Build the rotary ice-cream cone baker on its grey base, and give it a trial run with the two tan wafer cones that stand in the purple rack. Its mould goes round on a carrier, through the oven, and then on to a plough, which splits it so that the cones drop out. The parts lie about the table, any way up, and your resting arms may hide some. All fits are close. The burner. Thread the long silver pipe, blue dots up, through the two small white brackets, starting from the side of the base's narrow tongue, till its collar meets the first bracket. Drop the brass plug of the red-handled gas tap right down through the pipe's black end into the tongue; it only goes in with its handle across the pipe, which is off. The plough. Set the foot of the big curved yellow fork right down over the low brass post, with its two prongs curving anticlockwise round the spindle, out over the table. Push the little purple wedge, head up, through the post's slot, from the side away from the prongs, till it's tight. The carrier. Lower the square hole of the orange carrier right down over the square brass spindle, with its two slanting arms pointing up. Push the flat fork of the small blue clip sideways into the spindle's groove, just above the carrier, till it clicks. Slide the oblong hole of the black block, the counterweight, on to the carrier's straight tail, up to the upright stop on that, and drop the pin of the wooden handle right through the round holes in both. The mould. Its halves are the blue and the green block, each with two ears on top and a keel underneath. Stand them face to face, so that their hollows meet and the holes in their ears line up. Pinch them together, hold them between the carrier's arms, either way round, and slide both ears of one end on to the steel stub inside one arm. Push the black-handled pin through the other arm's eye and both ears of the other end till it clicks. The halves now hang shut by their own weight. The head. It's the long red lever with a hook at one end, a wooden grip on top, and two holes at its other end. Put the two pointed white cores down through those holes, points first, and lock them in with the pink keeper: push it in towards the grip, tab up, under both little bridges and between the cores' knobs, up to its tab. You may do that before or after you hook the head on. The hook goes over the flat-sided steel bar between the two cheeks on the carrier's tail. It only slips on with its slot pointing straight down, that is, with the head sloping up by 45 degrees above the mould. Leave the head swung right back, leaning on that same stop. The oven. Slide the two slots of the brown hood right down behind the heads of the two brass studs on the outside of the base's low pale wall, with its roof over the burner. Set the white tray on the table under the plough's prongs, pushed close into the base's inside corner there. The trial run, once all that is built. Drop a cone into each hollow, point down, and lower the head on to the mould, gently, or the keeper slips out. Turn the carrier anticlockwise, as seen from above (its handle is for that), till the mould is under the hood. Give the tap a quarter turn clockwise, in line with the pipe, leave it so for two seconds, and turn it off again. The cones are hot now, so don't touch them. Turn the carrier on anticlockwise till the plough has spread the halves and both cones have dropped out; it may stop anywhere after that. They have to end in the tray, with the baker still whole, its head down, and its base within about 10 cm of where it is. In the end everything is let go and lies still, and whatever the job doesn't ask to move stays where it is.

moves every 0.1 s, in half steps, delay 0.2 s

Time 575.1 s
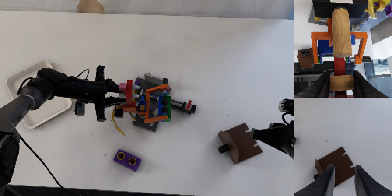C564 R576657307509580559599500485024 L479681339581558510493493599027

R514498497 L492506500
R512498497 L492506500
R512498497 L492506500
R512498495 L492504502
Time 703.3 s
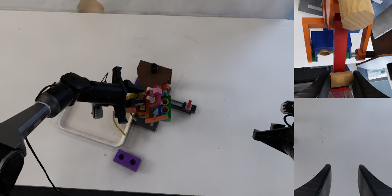C564 R578657306512579559599498483032 L493681338575564519487486598028

L512518505503498512500
L508516506503498510500
L506516506501496510500
L506516506501496510500
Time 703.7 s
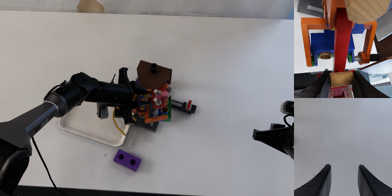C564 R578657306512579560599498483032 L496683338572567519488485598028

L504514506500496508500
L504512506502498508500
L502512506502498508500
L500508506502498506500
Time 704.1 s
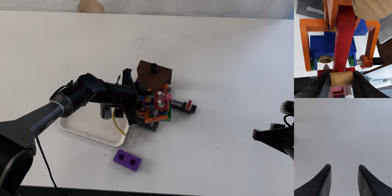C564 R578657306512579560599498483032 L498685338570569519488485598028

L496504506
L494502506
L494502506
L494502506
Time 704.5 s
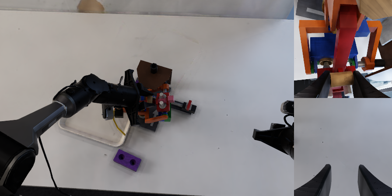C564 R578657306512579560599498483032 L498686338569570519488485598028

L494502506
L494502506
L494502506
L494502504
L496502502
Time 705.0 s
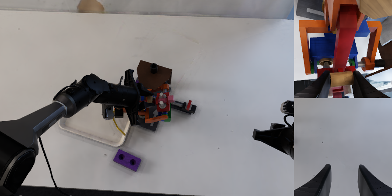C564 R578657306512579560599498483032 L498686338568571519488485598028

L496502502
L496502502
L496502502
L496500502
L496500502
L496500502
hold
L500502502
L504502502
L506504500
L506508502
L506510502
L508510502
L508512502
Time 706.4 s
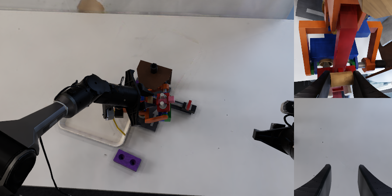C564 R578657306512579560599498483032 L499686338568571520488484598028

L510514501
L510514501
L508512502
L506508502
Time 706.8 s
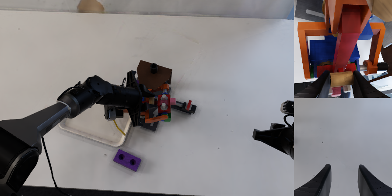C564 R578657306512579560599498483032 L500688338567571520488484598028

L504504502
hold
hold
hold
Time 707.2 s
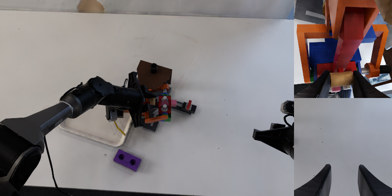C564 R578657306512579560599498483032 L501689338567571519488484598028

L502500502500500498514
L500500502500500498510
hold
hold
hold
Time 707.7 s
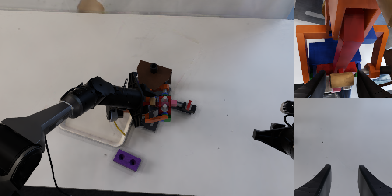C564 R578657306512579560599498483032 L501690338568571519488484598038

hold
L486482495
L469466490
L461458480506508506500
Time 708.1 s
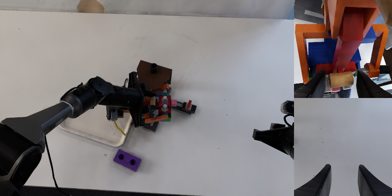C564 R578657306512579560599498483032 L500690338568571520488484598038

L460456470513520511500
L470472466517530517500
L480488463521534521500
L484496467523536523500
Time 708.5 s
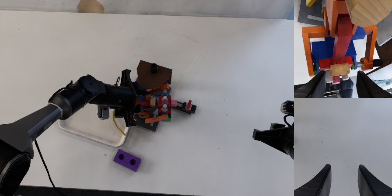C564 R578657306512579560599498483032 L494684336566573520495478598038

L484498469525538523500
L488496469525540523500
L488496469525542525500
L486496471525542525500
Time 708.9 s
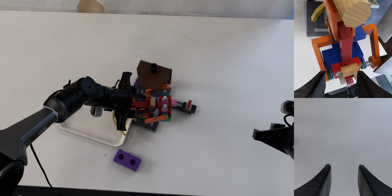C564 R578657306512579560599498483032 L491684333560578518515467593038

L485496473525542525500
L483496477525540525500
L483496477525540525500
L481494479525540525500
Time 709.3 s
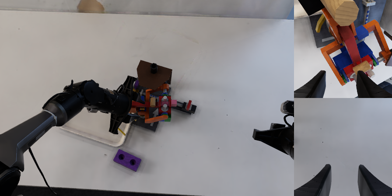C564 R578657306512579560599498483032 L489685330553583516539459583038

L481494481527540525500
L479492485527540525500
L479492487527540525500
L477490489527540525500
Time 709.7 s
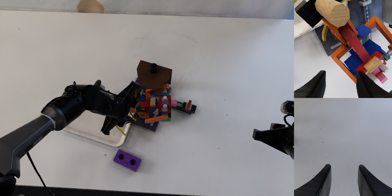C564 R578657306512579560599498483032 L486685327545588517560456567038

L478488491525540527500
L478486493525540527500
L476486495525538527500
L476482499527538527500
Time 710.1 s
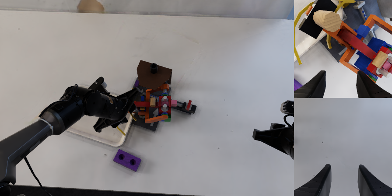C564 R578657306512579560599498483032 L482684326537591520578458547038

L476482499527538527500
L476482499527538527500
L476480501527538527500
L476478503528538529500
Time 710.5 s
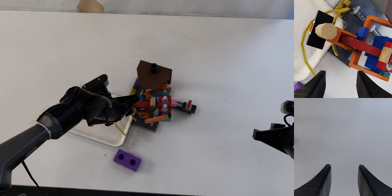C564 R578657306512579560599498483032 L479683327529592526590465525038

L476476505528538529500
L476474507526536529500
L476474509526536529500
L477472511528536531500
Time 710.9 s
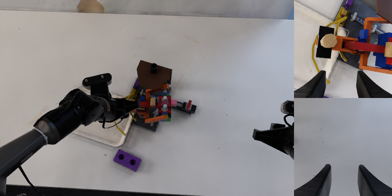C564 R578657306512579560599498483032 L475680328522592534597476502038

L479468511528536531500
L481474513525532527500
L483478515523528525500
L491492515517518517500
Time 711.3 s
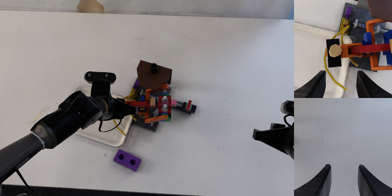C564 R578657306512579560599498483032 L472677330515590542598493482038

L499500514513512509500
L505506514508506504500
L507508514506504502500
L507510512
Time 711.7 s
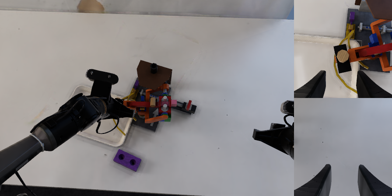C564 R578657306512579560599498483032 L470677332512588546597501474038

L505510512
L505510512
L505510512
L503504510
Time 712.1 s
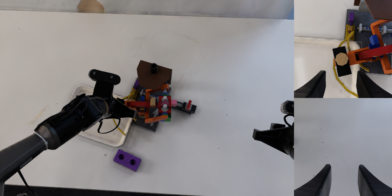C564 R578657306512579560599498483032 L471680333512588546596502473038

L500500508
L500498506
L500498506
L500498506
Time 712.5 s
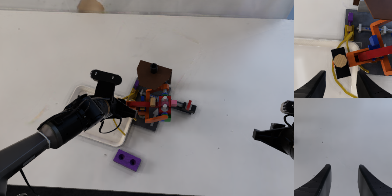C564 R578657306512579560599498483032 L471681333512588546596501473038

L500498506
L500496506
L500498504
hold
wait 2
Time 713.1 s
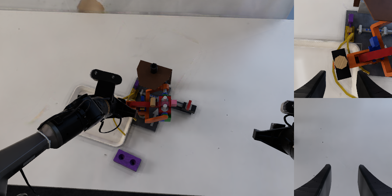C564 R578657306512579560599498483032 L471680334512587547596502473038

L503514512
L503528520
L505538524
L505540526
L505532522
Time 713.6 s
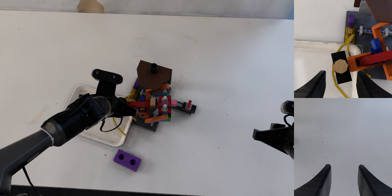C564 R578657306512579560599498483032 L472684336512587547596502473038

L505524518
L503516512
L502510508
L500504504500500498495
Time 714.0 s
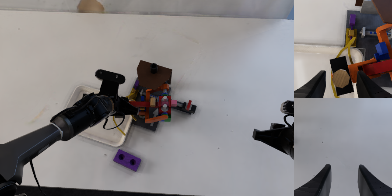C564 R578657306512579560599498483032 L473689339512587547596502473038

L500502502500500498495
L500500502500500498492
L500500500500500500492
L500500500500500500492
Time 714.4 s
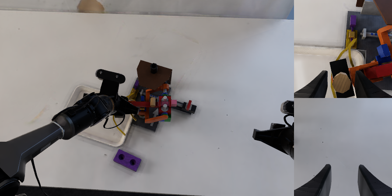C564 R578657306512579560599498483032 L473690340512587548596502473031

L500500498500500500492
L500500498500500500492
L502500500500500500492
L500500500500500500492
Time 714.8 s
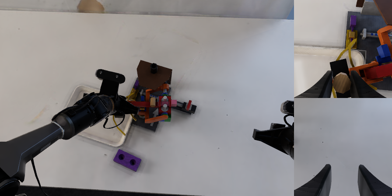C564 R578657306512579560599498483032 L473690340512587548596502473020

L500500500500500500495
L500498500500500500495
L502500494500504500506
L501500486500506500500
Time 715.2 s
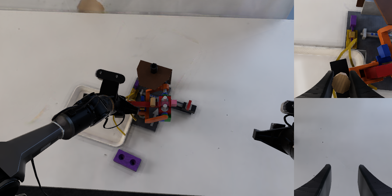C564 R578657306512579560599498483032 L473690340512587548596502473020

L503500476500510500500
L504500466500514500500
L508500458498516500500
L511502449496516500500
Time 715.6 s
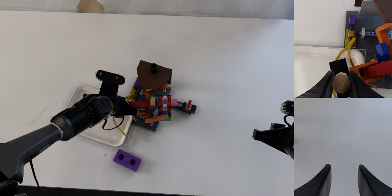C564 R578657306512579560599498483032 L473690339514586548595502469020

L517502449496516500500
L521502449498516500500
L525502451498516500500
L530500452498518498500
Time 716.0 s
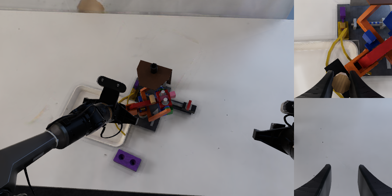C564 R578657306512579560599498483032 L474690333517587547592503461020

L534500456498518498500
L536500458498520498500
L540500462498518498500
L538500466498516496500
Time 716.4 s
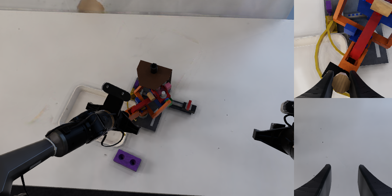C564 R578657306512579560599498483032 L477690327521587545588504452020

L535500472498512496500
L531500476498510496500
L531500480498510496500
L531500480498508496500
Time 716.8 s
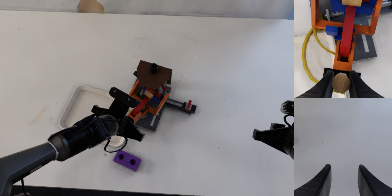C564 R578657306512579560599498483032 L481690324523587543584504446020

L527500485498508496500
L527500485496506496500
L527500487498508498500
L525500489498506498500
